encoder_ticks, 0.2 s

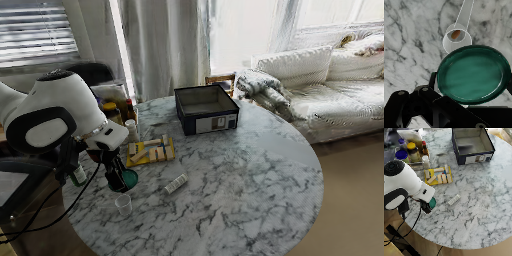R joints -13 -4 -4 -153 -10 161 22, 441 -142 118, 14 -10 -98, 53 85 -1, 87. Camera 230 -571 602, 65 51 -57, 60 -80 -2
1895,2006,2000,305,1933,3878,2303,87

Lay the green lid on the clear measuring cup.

1881,1976,1987,241,1918,3937,2281,47
